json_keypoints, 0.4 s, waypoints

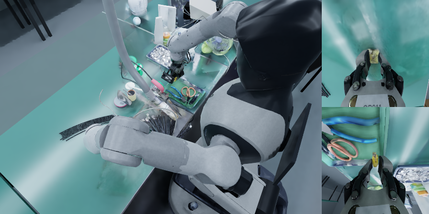R 421 -234 50, 0 0 -100, 100 -9 0, 15. L 387 282 13, -11 -32 -94, -95 31 1, 24. Camera 18 494 950, 33 -46 -83, -82 -57 -1
{"right": {"points": [421.1, -233.5, 170.2, 403.3, -231.9, 50.3, 437.8, -235.1, 50.1]}, "left": {"points": [400.6, 320.4, 125.4, 366.5, 288.6, 12.7, 408.1, 275.2, 12.4]}}

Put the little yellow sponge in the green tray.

{"right": {"points": [421.1, -233.7, 154.2, 410.6, -232.6, 34.3, 430.6, -234.5, 34.2]}, "left": {"points": [403.5, 320.8, 129.0, 358.6, 292.2, 16.4, 422.3, 271.5, 16.1]}}
